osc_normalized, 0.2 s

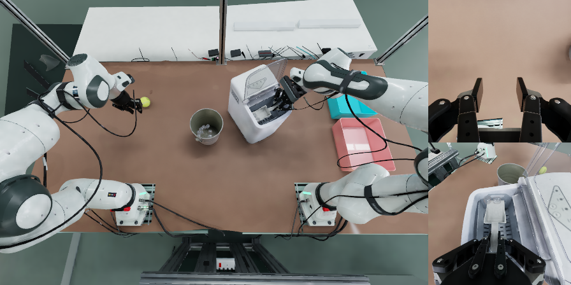R 436 -266 252, -15 48 -86, 92 38 6, 19. L 413 457 273, 0 -12 -99, -1 -99 12, 45. Camera -31 43 1066, 32 1 -95, 0 -100 -1

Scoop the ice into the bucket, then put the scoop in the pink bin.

[0.009, -0.016, 0.005, 0.021, 0.004, -0.008, 0.99, 0.000, 0.000, 0.000, 0.000, 0.000, 0.000, 0.00]
